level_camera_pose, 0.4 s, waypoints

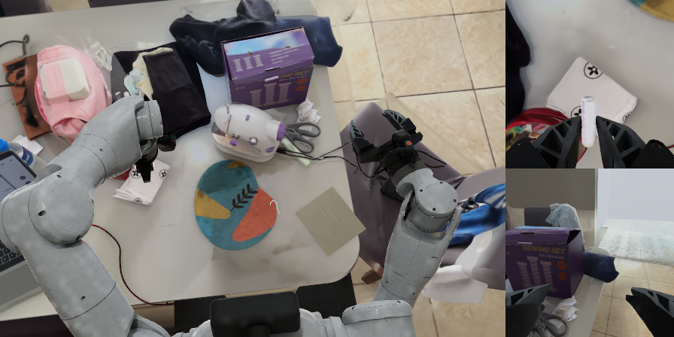R 254 998 454, -36 26 89, 93 3 37, 79. L -292 1128 395, -15 99 -3, 21 0 -98, 12. Camera 1214, -2 95 32, 100 2 0
R563749364464526589593503537079 L427782349485599497521500402012

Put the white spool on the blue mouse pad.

L440783345485599498513500401000
